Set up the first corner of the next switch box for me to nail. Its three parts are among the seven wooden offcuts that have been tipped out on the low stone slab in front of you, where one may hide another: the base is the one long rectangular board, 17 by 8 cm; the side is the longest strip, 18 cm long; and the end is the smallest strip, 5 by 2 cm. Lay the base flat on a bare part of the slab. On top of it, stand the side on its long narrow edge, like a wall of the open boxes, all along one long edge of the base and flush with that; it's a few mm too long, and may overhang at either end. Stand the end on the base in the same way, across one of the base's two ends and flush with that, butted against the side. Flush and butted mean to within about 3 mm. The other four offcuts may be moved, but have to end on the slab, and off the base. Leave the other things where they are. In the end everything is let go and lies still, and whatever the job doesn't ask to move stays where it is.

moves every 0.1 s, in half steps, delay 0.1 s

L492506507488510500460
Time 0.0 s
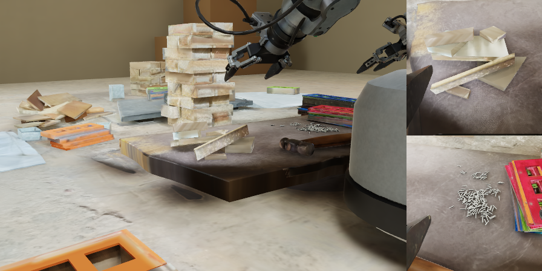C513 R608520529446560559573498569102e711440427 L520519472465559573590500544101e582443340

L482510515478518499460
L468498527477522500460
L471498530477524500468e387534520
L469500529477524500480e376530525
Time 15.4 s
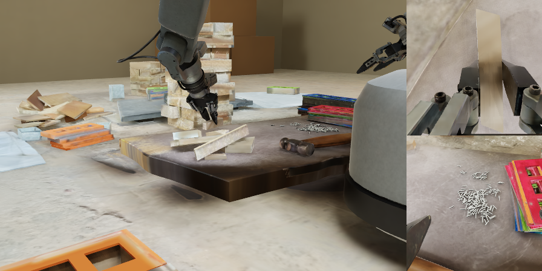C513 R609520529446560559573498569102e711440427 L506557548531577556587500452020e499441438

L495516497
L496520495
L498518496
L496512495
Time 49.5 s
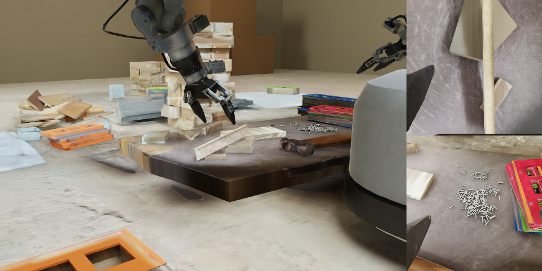C513 R609520529446560559573498569102e711440427 L509547485543587526566490425099e482418399

L495504493
L499502495
hold
hold
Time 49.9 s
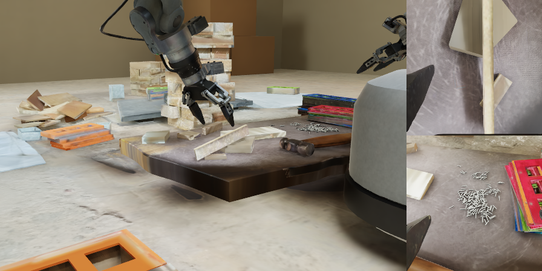C513 R609520529446560559573498569102e711440427 L508547484542587526566490426099e482418399

hold
L499502497498498499460
L499504497498498499460
L499506497500500500460
L500504500500500500461
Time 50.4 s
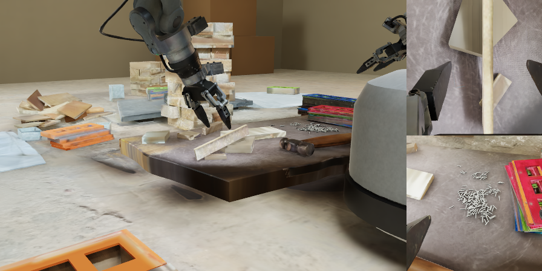C513 R609520529446560559573498569102e711440427 L508548483542587526567490426064e482419399

L503514502501500498473
L505522503501500498486
L504524500
L504518500
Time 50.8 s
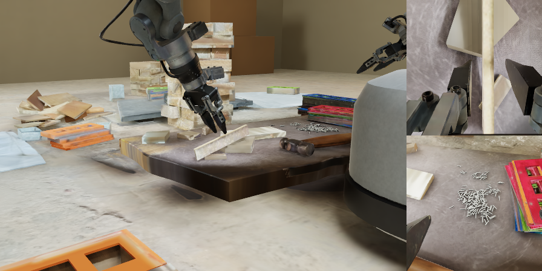C513 R609520529446560559573498569102e711440427 L509551483543586527567490426032e482420400

L503516502
L503516502
L503516502503500499500
L504516500
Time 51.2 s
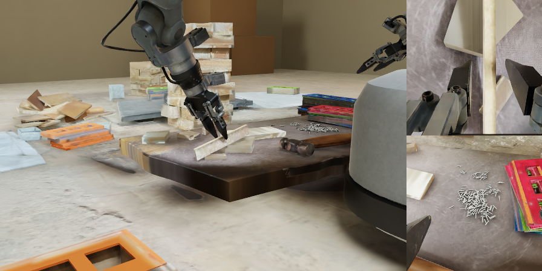C513 R609520529446560559573498569102e711440427 L509554484543586527567490426032e483422401

L503510499
hold
hold
hold
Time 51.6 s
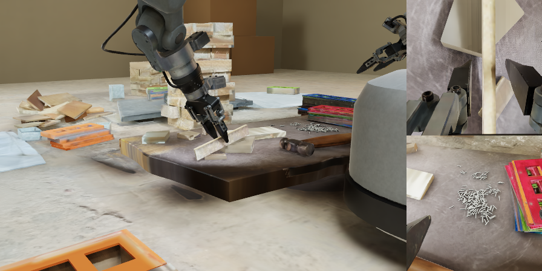C513 R609520529446560559573498569102e711440427 L510555483543586528567490426032e483423402

hold
L499500502500500500494
L500500500500500500494
L500500500500500500487
L500500500500500500487
L500500500500500500487
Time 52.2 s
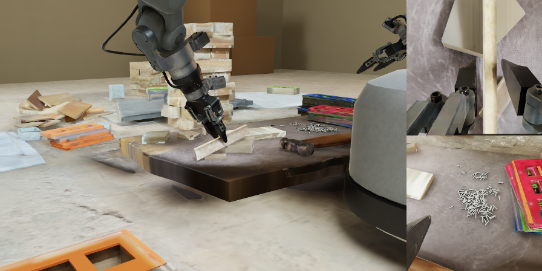C513 R609520529446560559573498569102e711440427 L510555483543586528567490426021e483423402

L500500500500500500490
L500500500500500500492
L500500500500500500494
L500500500500500500495
